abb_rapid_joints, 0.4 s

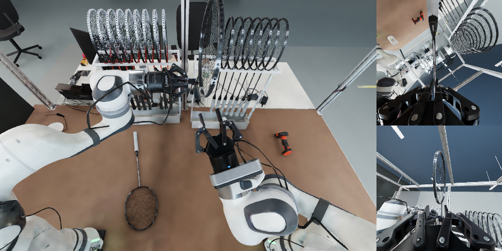R joints 41 -32 25 -132 -127 123 123, 300 -61 757, 80 31 52, 28 -95 14, 47. L joints -30 1 -9 -94 -93 130 -51, 484 -25 720, 6 -100 0, 83 5 56, 8. Camera 6 8 1116, 58 -2 -81, 1 -100 3
T_ROB_R: MoveAbsJ [41.5,-31.8,24.7,-131.8,-127.0,122.6,123.2], vmax, fine, tool0;
T_ROB_R: g_MoveTo 47.0;
T_ROB_L: MoveAbsJ [-29.7,0.5,-8.8,-94.1,-92.7,130.1,-50.7], vmax, fine, tool0;
T_ROB_L: g_MoveTo 7.7;

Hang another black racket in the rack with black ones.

T_ROB_R: MoveAbsJ [40.9,-28.5,24.0,-128.7,-131.2,123.6,124.4], vmax, fine, tool0;
T_ROB_R: g_MoveTo 46.5;
T_ROB_L: g_MoveTo 0.1;
